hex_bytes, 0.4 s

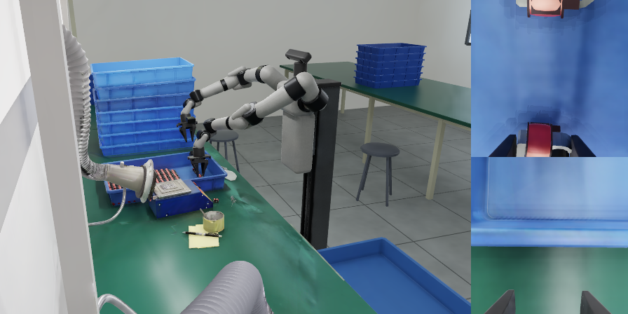R -243 683 2138, 16 91 -39, -93 0 -38, 30. L -172 791 1922, 5 98 -17, 93 1 38, 24. Camera 818, 0 34 94, 100 0 0

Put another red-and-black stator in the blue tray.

800800800800800800A8380880180680D808811D83
